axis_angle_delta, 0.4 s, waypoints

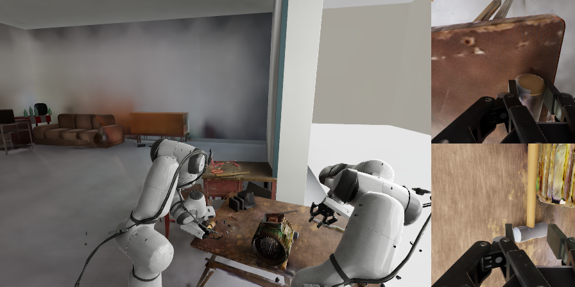R 688 -235 173, -7 48 -88, -1 88 48, 45. L 526 360 29, 36 12 -92, 6 99 15, 35. Camera -499 -203 840, 89 41 -22, 42 -91 0

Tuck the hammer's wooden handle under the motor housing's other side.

right position: 0.0 0.0 0.0
left position: -2.5 -7.8 2.3; rotation: 0.47 0.15 0.87 0.8; gripper: 0.0
